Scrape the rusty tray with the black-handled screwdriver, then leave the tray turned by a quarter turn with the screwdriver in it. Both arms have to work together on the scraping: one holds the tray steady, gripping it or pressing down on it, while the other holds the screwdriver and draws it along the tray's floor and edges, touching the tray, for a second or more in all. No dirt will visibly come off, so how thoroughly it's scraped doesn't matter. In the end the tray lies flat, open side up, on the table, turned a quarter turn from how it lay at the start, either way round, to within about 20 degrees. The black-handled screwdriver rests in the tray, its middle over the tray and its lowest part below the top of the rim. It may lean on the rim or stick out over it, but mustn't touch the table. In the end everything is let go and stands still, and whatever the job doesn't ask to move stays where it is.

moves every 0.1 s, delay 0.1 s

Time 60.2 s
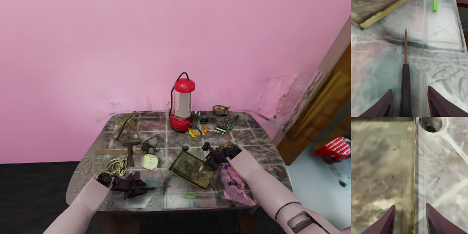C544 R546716382448580531552501585035e590634265 L467717344580559512515499401041e418639238 E500544

R498512503 L502511503501499500494
R499507500500500500467 L501506502500499500461
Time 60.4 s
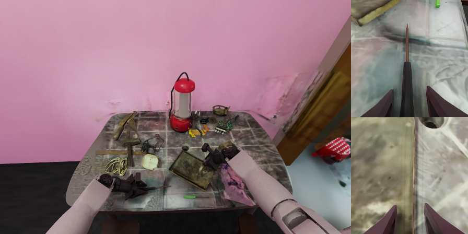C544 R545719383448580531553500585033e588634267 L467719344580559513516500401037e419639239 E500544

R499502500500500500467 L500502501500500501464
R501501500500501500483 L500500501500500501480
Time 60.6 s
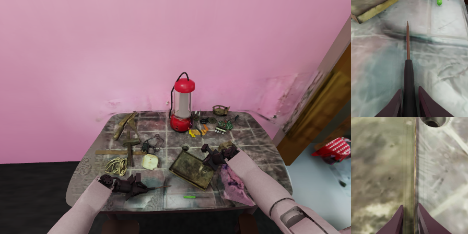C544 R545720384449580532553500585002e587633268 L467720344580559513516500401018e420639240 E500544

L499500501500500500483
L499501500500500500483
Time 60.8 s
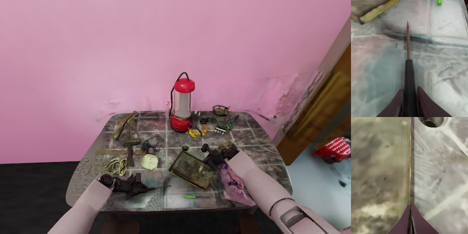C544 R545720384449580532553500585002e587633268 L467720344580559513516500401018e420639240 E500544

L499500501500500500483
L501487501
L502475502
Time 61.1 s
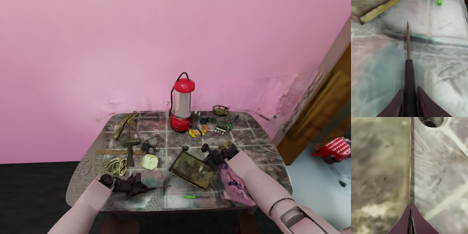C544 R545720384449580532553500585002e587633268 L467720345579559513516500401018e420639239 E500544

L507466504500499502490
L505466506499497504490
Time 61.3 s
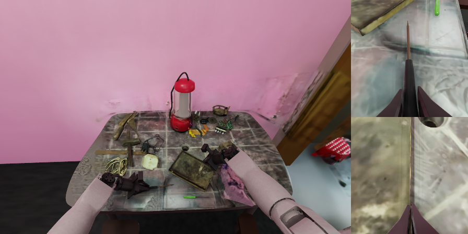C544 R545720384449580532553500585002e587633268 L470715345580559512516499401018e419639238 E500544

L503473505500497504490
L510478508498495508490
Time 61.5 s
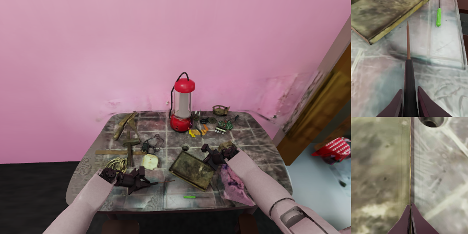C544 R545720384449580532553500585002e587633268 L472706348577562515519500402018e416638237 E500544

L518480510495492513490
L516484507497495509490
